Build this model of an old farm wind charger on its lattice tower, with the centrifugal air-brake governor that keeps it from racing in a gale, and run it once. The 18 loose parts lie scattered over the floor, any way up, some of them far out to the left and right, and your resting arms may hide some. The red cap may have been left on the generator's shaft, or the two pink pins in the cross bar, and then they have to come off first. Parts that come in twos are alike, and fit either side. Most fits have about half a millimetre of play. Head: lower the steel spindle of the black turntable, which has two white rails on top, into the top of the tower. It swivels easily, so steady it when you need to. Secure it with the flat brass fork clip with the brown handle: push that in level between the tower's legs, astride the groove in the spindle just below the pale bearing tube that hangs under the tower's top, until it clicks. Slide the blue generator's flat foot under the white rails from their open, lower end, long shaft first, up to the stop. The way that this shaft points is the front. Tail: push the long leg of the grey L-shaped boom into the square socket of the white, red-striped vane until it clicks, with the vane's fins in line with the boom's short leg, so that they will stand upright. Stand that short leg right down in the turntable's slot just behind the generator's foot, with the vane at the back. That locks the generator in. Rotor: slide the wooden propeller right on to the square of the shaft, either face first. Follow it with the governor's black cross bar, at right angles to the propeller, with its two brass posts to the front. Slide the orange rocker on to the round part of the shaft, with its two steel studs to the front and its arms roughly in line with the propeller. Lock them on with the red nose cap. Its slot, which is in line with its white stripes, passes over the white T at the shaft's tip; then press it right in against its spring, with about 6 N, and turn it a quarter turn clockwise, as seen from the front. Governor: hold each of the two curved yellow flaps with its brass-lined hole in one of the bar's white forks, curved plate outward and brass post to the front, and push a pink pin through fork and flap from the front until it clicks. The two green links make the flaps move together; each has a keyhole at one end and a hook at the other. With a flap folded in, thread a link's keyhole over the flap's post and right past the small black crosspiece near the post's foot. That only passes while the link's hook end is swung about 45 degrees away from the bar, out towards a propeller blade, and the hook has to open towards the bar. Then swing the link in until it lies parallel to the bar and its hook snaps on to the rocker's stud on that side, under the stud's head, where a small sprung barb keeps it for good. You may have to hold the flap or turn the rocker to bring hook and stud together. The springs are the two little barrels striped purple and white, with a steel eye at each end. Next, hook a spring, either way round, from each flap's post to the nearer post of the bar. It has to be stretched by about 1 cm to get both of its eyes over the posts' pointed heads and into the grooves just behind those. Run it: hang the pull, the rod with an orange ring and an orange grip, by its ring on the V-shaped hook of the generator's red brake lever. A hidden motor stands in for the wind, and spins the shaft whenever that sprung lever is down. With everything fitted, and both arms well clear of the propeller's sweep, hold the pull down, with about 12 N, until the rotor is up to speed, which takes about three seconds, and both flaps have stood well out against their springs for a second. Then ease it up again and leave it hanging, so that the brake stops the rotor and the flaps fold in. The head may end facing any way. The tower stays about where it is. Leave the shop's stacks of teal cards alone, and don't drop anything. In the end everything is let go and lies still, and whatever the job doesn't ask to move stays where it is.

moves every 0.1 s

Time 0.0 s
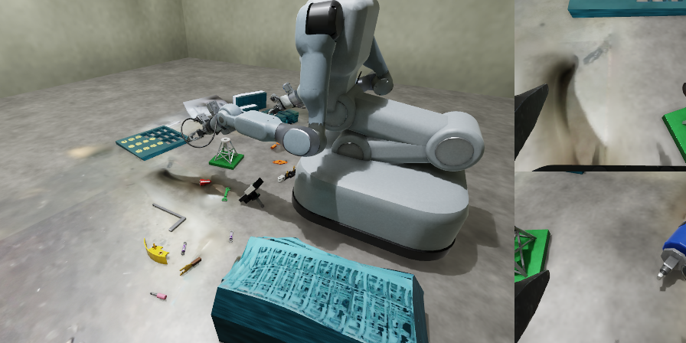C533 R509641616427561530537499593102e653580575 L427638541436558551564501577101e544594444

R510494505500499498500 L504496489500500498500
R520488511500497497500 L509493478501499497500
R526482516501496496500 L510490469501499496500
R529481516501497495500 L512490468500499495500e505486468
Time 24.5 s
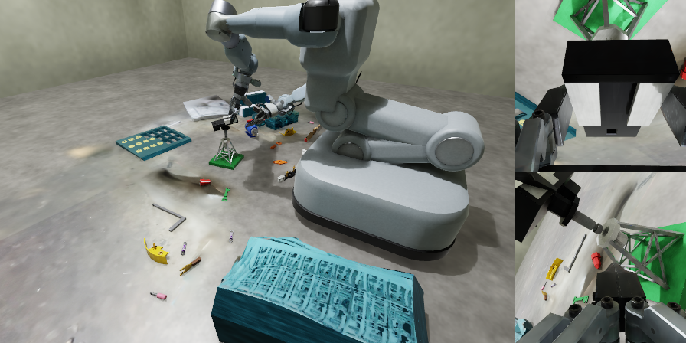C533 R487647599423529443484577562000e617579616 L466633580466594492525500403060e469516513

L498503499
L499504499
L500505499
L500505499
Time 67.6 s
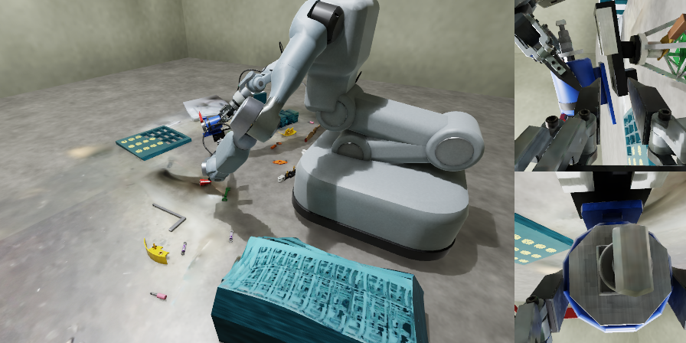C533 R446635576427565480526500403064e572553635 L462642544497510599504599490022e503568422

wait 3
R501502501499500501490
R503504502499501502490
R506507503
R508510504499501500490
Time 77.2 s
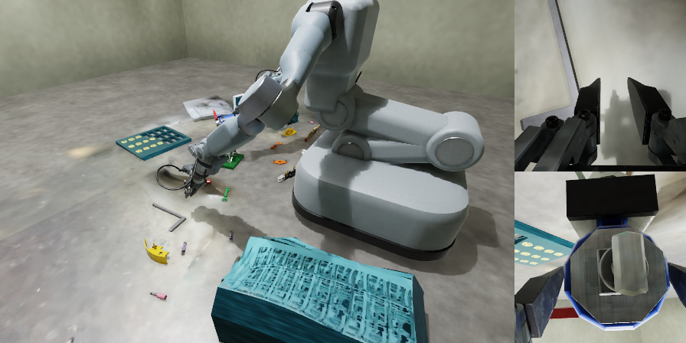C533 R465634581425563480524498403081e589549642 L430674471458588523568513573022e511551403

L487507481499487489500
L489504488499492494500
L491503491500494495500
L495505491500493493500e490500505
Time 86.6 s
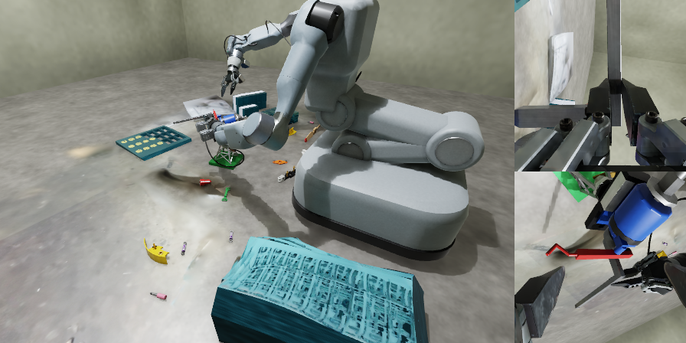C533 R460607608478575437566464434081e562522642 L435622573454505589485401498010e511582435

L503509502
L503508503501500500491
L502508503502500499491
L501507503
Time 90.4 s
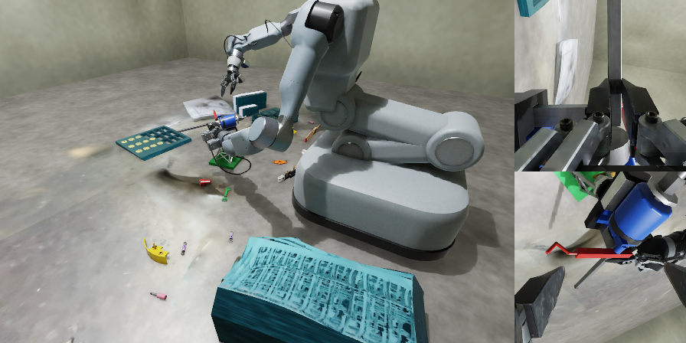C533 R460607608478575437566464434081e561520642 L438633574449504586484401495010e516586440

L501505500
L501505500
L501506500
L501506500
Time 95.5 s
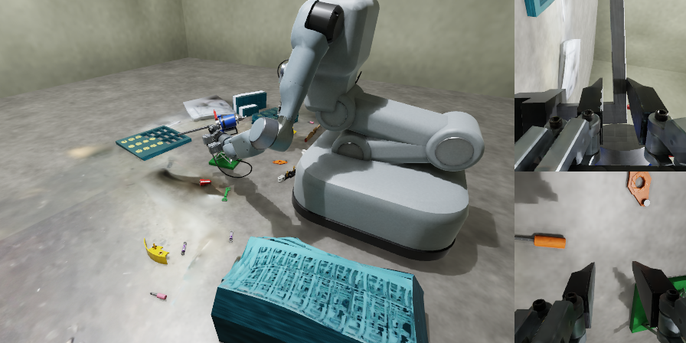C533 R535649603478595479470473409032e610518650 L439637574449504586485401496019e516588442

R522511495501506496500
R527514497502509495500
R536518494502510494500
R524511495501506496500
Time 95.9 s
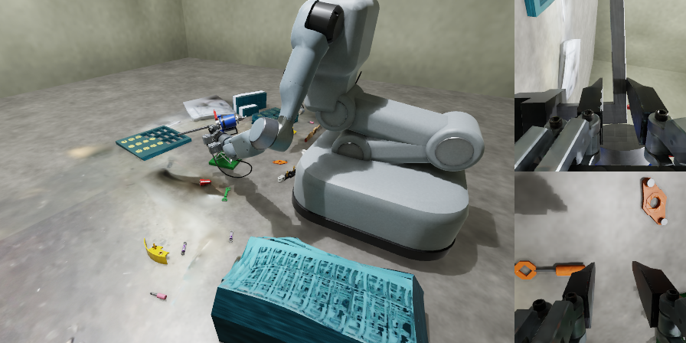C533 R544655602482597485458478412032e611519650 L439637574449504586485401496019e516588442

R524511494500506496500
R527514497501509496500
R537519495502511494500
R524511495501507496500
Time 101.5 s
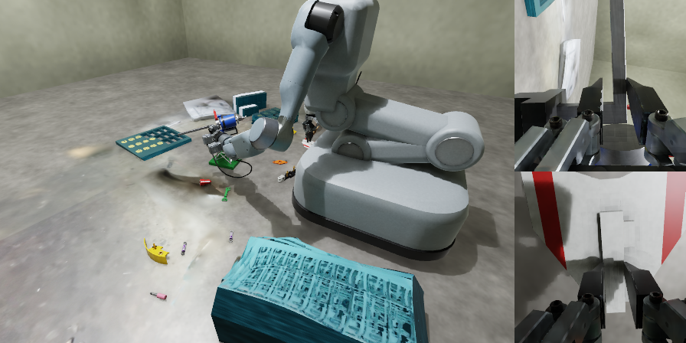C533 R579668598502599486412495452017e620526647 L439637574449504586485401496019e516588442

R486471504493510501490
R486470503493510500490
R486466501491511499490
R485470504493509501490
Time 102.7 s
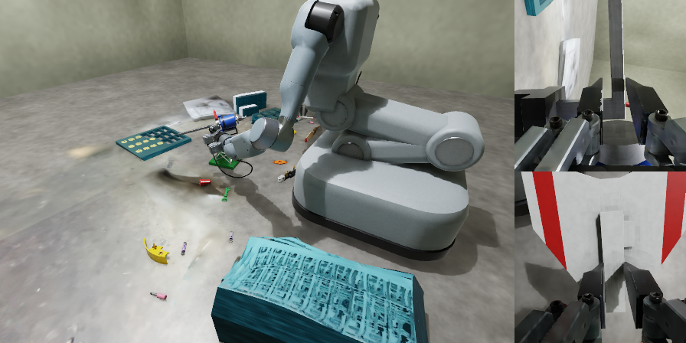C533 R567634599494588454401490495017e642512640 L440637574450504586485401496019e516587442

R488472505493510500490 L511500480
R488472506493509500490 L515495486497502505500
R488467504491511499490 L521490489495503511500
R488471506493510500490 L521491491496503510500
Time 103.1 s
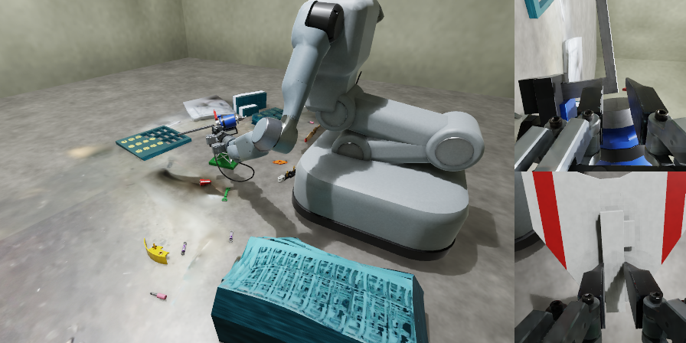C533 R562620599486581443401492513017e647511637 L446635567451503587495400501019e518584433

R489472506493509500490 L522493495495503509512
R488467504491511499490 L522490497494503512512
R489472506493510499490 L519491498495503510509
R489472505493510499490e506493496 L521492498495504510500
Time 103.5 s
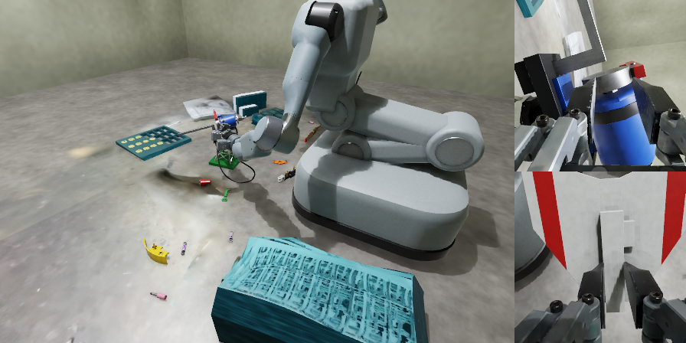C533 R559609600480575437403496526017e651511635 L453632566454503589508401508030e518582429

R487467504491512499490e506492495 L522491496494504513500e505494487
R492476504493509499490 L519494497495503510500e506496490
R491479504492510499490 L519492497495503510500
R487476503489513499490 L523488496493504515500
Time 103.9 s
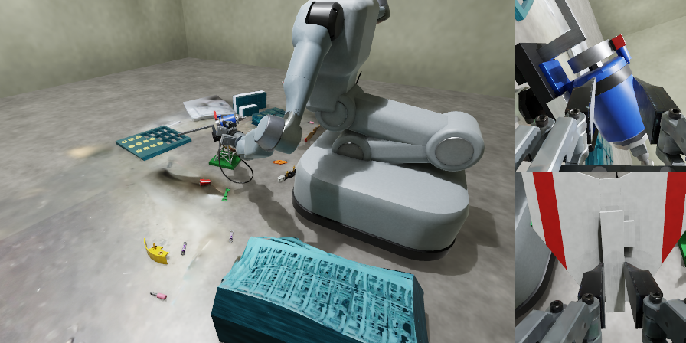C533 R553597600469565431410503543017e653508633 L461628564458502591530406516030e519579424

R486481505488514499490 L530489498492504516500
R486488506488514498490 L532490501492505515500
R487498505488515497490 L534490505493505516500
R487504504488515498490 L534491507493505516500
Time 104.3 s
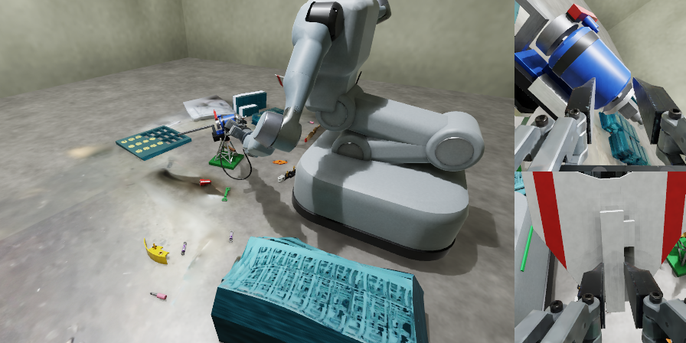C533 R547592602455553428421514560017e653508632 L473624565463503593553419524030e518575420

R489509502488514498490 L537495511493505514500
R489511502488513498490 L536495513493504514500
R493509501492509498490 L525496510496503509500e508504500
R494509502493508498490 L525496513497503508500e511507503
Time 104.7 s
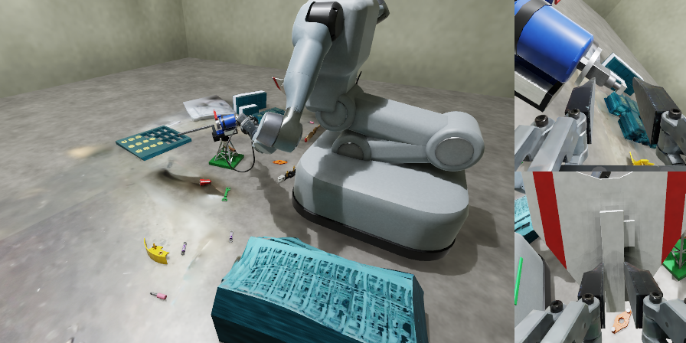C533 R542596603444544429432525569017e651508634 L486623570468505595569433527030e519576420

R490509502491510499490 L527500515494502511500
R492511501492509499490 L529499516495503510500
R493511501492509498490 L530498516496503509500
R491511502491510498490 L530499518495503511500
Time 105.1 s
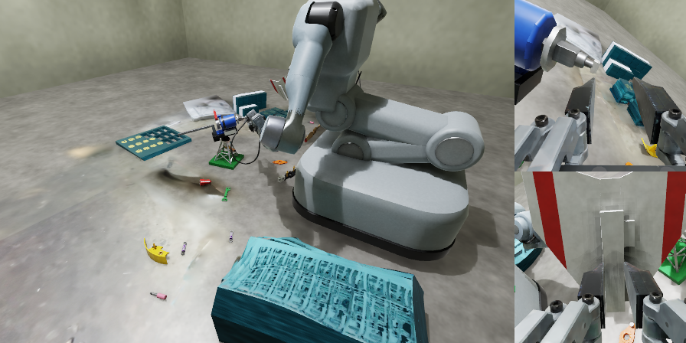C533 R538599604435536433443535574017e648510636 L496624576470508595580448530030e522579423

R492511501491509499490 L530498518496504510500
R492511501491509499490 L529498518495503510500e512510509
R491512502491510498490 L530500519494503511500e514511510
R492512501492509498490 L530498517496503509500
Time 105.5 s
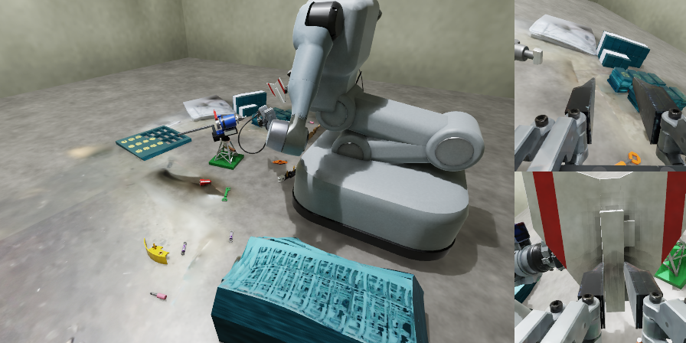C533 R535603605427530438453545576017e644512639 L507623583473510596588462529030e525583426

R492511501492509499490 L529500516495503509500
R491511501491510499490 L532501517494503511500
R493511501492509498490 L531499517496503510500
R491513501490511498490 L527499515496503508500
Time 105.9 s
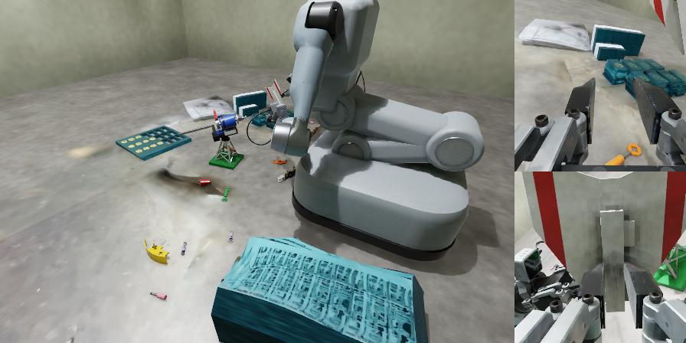C533 R530607606418523447467556576017e639515641 L520623590475513596594480527030e529587432

R487514502488514498490 L524501514495503508500
R494512498493508498490 L514499509498502505500
R494511499493508499490 L505498504
R489511503490511499490
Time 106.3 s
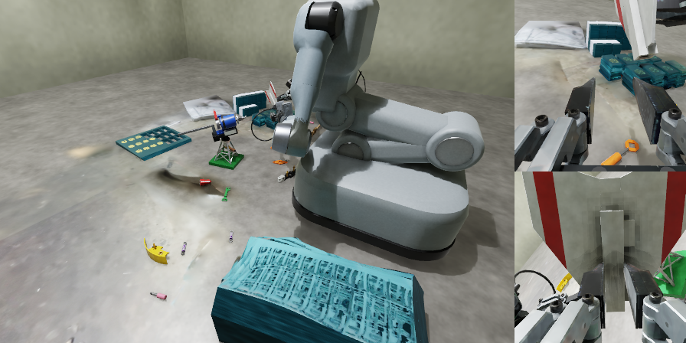C533 R526611608412519457478565573017e635519643 L525623593476515596596486526030e530588434

R494511498492507498490
R495508500494506499490e498511499
R493507502494508500490e498512499
R493507501494507500490
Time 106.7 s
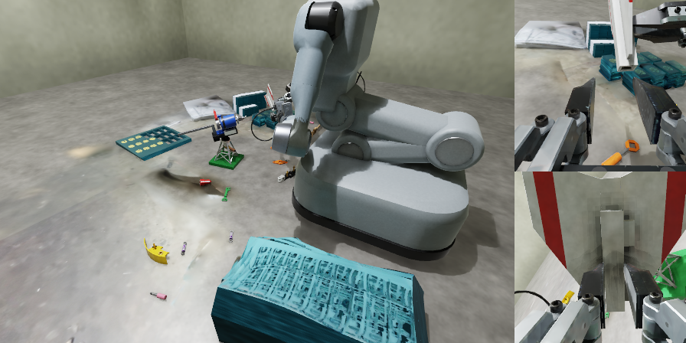C533 R523616608407516466488574566017e632524644 L525623593476514596596487526030e530588434

R494506500495505499490
R495503501497504500490
R495502501497504500490
R495503500496505500490
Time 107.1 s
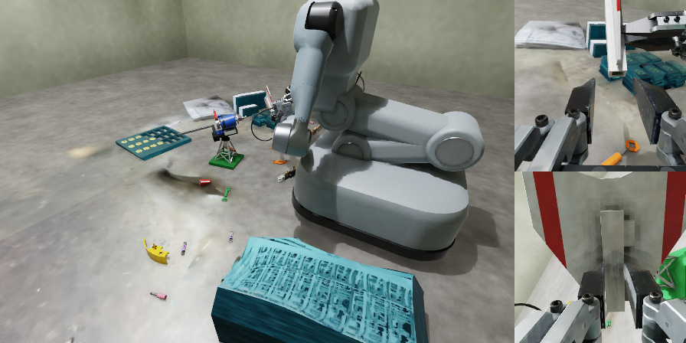C533 R522618609405515471494578563017e630527644 L525623593476514596596487526030e530588434

R494504500495505500490
R496502498496503500490
R498500499
R499498500
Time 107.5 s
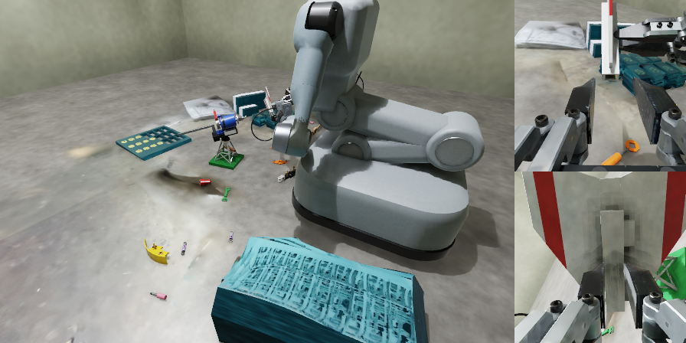C533 R521619608404515474496580560017e629529644 L525623593476514596596487526030e530588435

R498498500
R498498500
R498498500
R499498500
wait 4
L497500508
L494501516499501499500
L494501515
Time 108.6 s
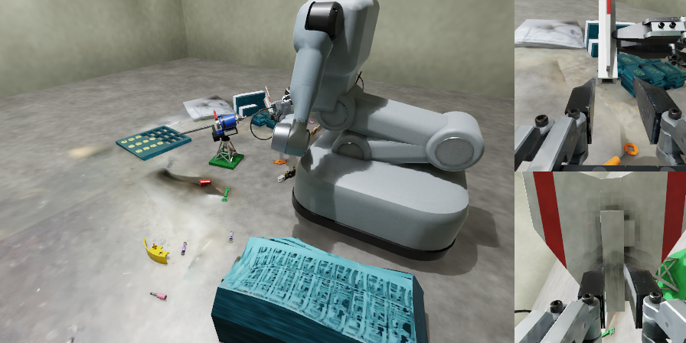C533 R520619608404514474496580560017e629529644 L524623597477515596596486525030e529590437

L494501511
L497503510
L497503510
L496502508
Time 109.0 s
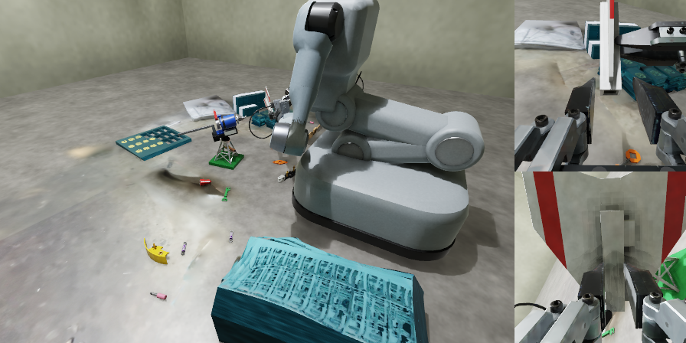C533 R520619608404514474496580560017e629529644 L523624601477515596596486525030e529591441

L497502507
L497502506
L498502505
L498502504
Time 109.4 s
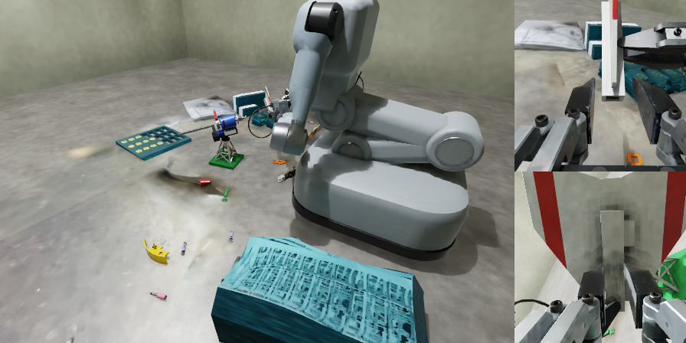C533 R520619608404514474496580560017e629529644 L522624603477515596596486525030e529592443

L499502503
L499502503
L499501502500500500469
L499500501500500500469
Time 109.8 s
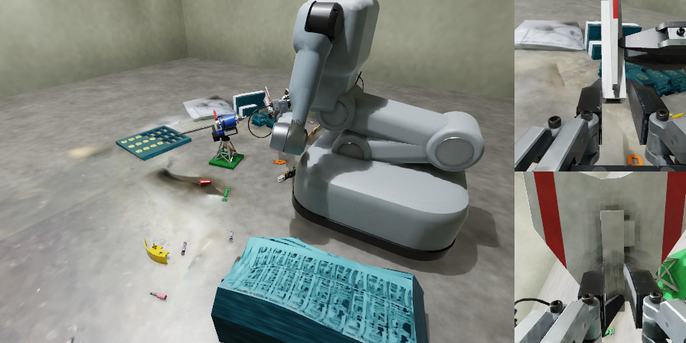C533 R520619608404514474496580560017e629529644 L521625604477515596596486525018e529592444

L499500500500500500480
L500500500500501500484
L500500500500501500484
L500500499500500500484
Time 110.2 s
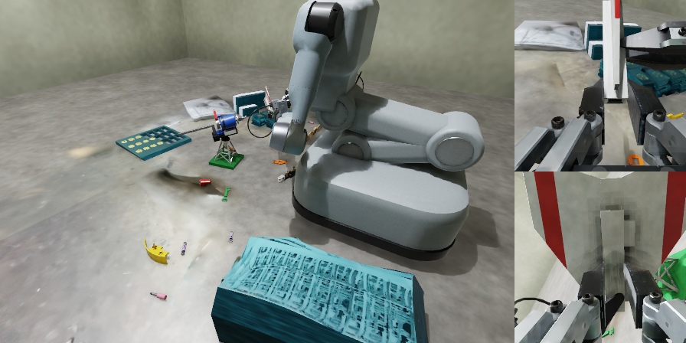C533 R520619608404514475496580560017e629529644 L521625604477515596596486525017e529592444

hold
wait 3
R500501500500500500514
R500501500500500500509
R500501500500500500507
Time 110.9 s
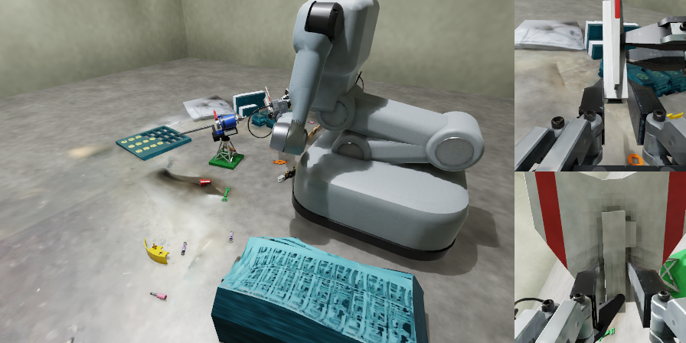C533 R520618608404514474496580560025e629528644 L521625604477515596596486525017e529592444

hold
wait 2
R512499504 L491497492499499499490
R523497507 L481495484499497498490
R521499520504499498500 L474492479498495498490
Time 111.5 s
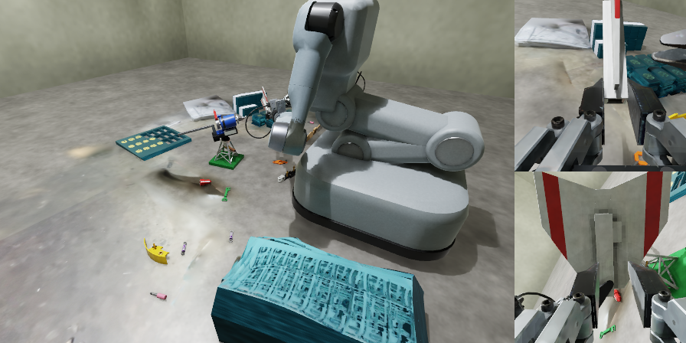C533 R524617609404513474495580559025e631527644 L518624601476516596595485527017e528591441

R513500529507497497500 L474491477498495498490
R507498536509497497500 L474490477499496498490
R503498524506499498500 L483494486499497499490
R500498525507498498500 L483494486498497499490
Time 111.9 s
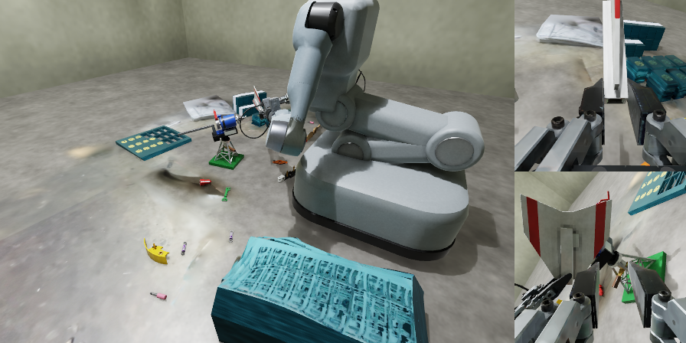C533 R528617620406520472496575566025e635521643 L508621592470519593593484533017e525587434

R499499529508496497500 L479493481498496497490
R497498542511497497500 L471491476498495498490
R498498527507498499500 L483493485499497499490
R498498527507499499500 L483494485499497499490e503493488
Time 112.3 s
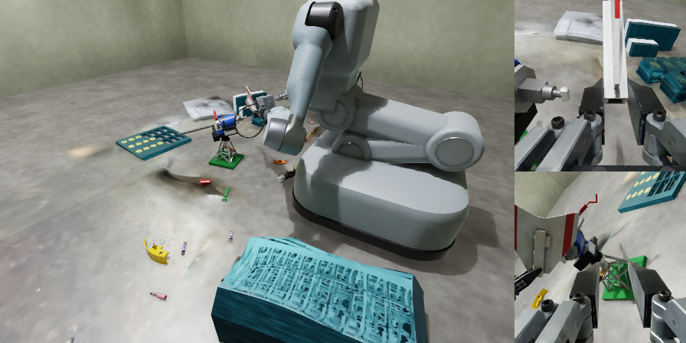C533 R528617630408526470495567574025e637519642 L499618585466522591590482539017e523583428

R499500531508497497500 L478494481498496498490e502490485
R498498540510497497500 L472492476498495498490
R499497528507498498500 L483493486499497499490
R499498527507498498500 L483494485499498499490
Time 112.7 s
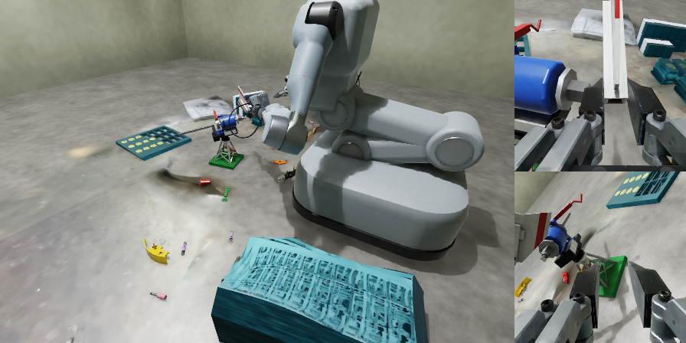C533 R527617642411534468493559581025e637518642 L490616577461526589588480544017e523578421

R499499531508497498500 L478493480498496497490
R497498539510497498500 L472491476498495498490
R498499525507498498500 L484493487
R498498519505499499500 L483495485499497499490
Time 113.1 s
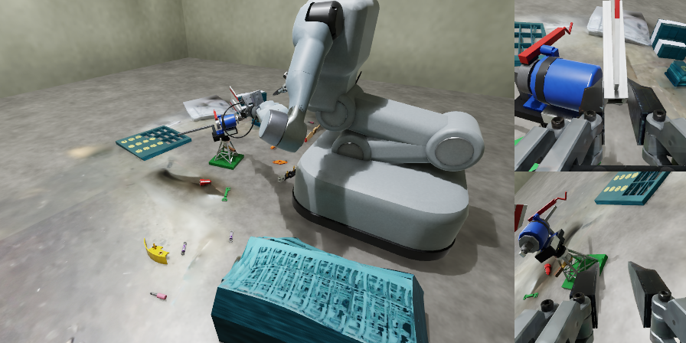C533 R527617653413539469492551586025e636518643 L482614570457528586585479549017e521574417

R499499518504498498500 L478493481498496498490
R498499522505498498500 L472491476497495498490
R498498515504499499500e501504499 L483493486499497499490
R500499505e503504498 L480498489498496498490e503498497
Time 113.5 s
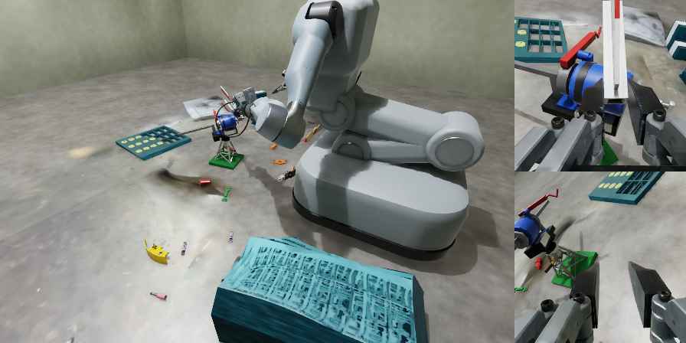C533 R526617659415543469491546588025e635518643 L473611562454532583581478554017e519568412

R502501501 L472502487497493496490e503501500
R502501501 L465499485497491496490
L479499492498495498490
L477499494498494498490
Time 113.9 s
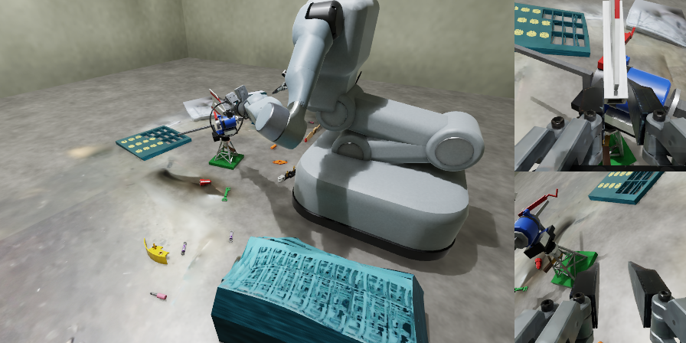C533 R526617659415543469491546588025e636519643 L463612557448538577575476562017e519568412

L470505492496492496490
L463503491496490496490
L475501494498493498490
L476501495498494498490
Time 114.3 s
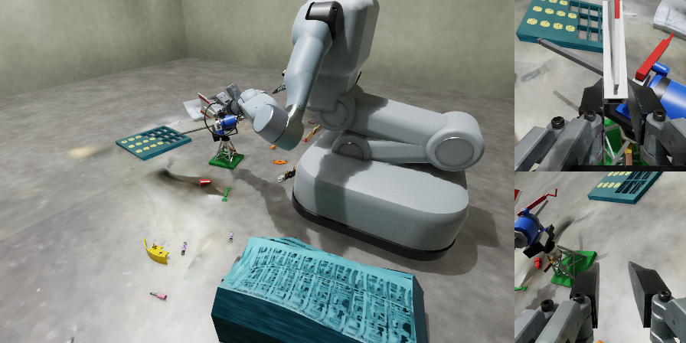C533 R527617659415543469491546589025e636519643 L452614554442545568565476572017e518571416

L469506492496492496490
L461504490496490496490
L475501494498493497490
L475502494498493497490e499511514
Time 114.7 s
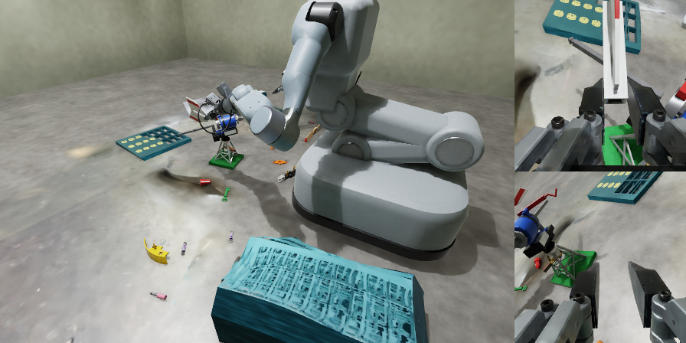C533 R527617659415543469491546589025e636519643 L441616550437552558555476580017e516575421

L469505492496491496490
L462504490496490496490
L475501495498494498490
L475502494498493497490
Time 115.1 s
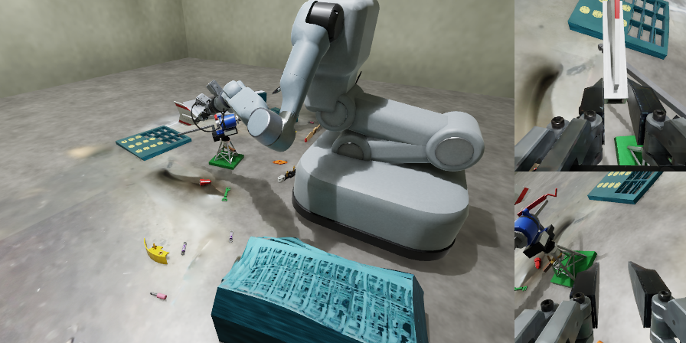C533 R527617659415543469491546589025e636519643 L430619547434558548544478587017e514579427

L470506491496491495490
L461503490496490496490
L474501494498494498490
L475502494498494497490e481497512
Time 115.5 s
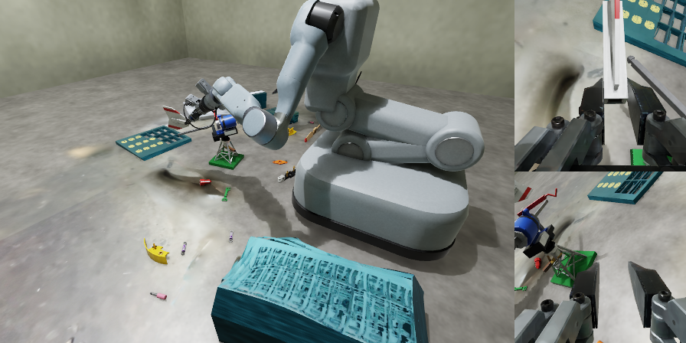C533 R527617659415543469491546589025e636519643 L419620544432563539534480592017e511581434

L470506491496491495490e476496518
L461503489495490496490
L476503496497494497490
L476505497497493497490
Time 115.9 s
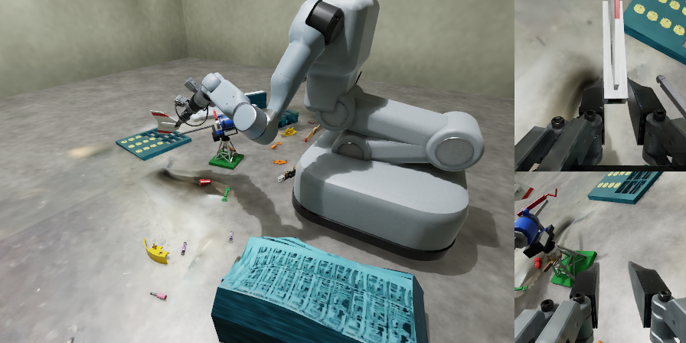C533 R527617659415543469491546589025e636519643 L407622540433569526521483596017e502580443

L470509496496490495490e477494525
L466508496496490495490e472491527
L473513507496491496490
L483522519496491495490
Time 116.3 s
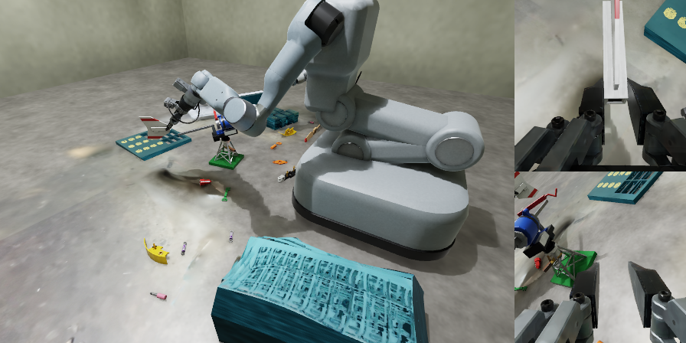C533 R527617659415543469491546589025e636519643 L397627541435575513506488599017e495579455

L488527526496491495490
L490516514497494497490
L492516514497495497490e488492529
L490521519497493496490e486489540
